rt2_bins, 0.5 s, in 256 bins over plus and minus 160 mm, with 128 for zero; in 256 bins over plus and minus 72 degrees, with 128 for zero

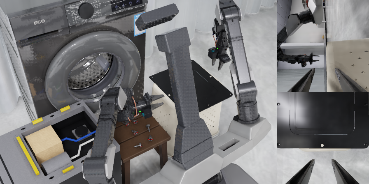R 308 -510 423, 6 1 -100, 100 -2 6, 33. L 308 -161 372, -19 -98 -2, 5 1 -100, 41. Camera -581 575 1467, 61 -42 -67, -56 -83 0

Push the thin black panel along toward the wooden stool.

0 127 130 121 128 128 128 164 128 128 128 128 128 128 139
